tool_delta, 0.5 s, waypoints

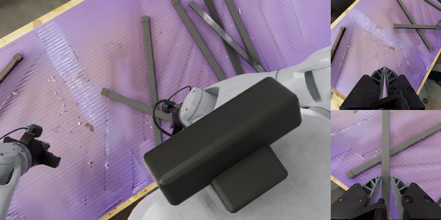R 30 1092 193, -24 97 9, 38 1 92, 20. L -309 990 105, 12 95 30, 93 0 -36, 0. Camera 1147, 0 98 20, 100 0 0

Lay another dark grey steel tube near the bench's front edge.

R472442500517500433480 L492527545490483541500
